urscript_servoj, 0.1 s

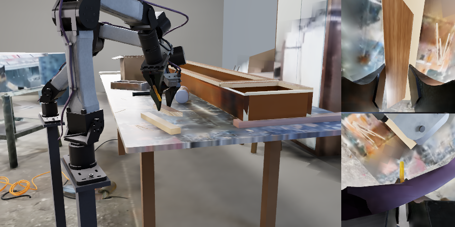R joints 31 88 77 -50 -4 -11, 298 -125 169, 37 31 -87, 68 -73 3, 7. L joints -35 134 121 -64 17 54, 390 12 72, 0 -37 -93, -100 2 -1, 37. Camera -151 -1103 331, 44 87 -23, 89 -46 -1
servoj([0.5388, 1.5382, 1.3487, -0.8755, -0.0759, -0.2002]) # right
rq_move(233) # right
servoj([-0.6116, 2.3406, 2.1071, -1.1127, 0.3024, 0.9473]) # left
rq_move(147) # left

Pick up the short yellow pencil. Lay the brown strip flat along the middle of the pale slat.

rq_move(255) # right
servoj([-0.6047, 2.2926, 1.9594, -1.0304, 0.3180, 0.9507]) # left
rq_move(255) # left
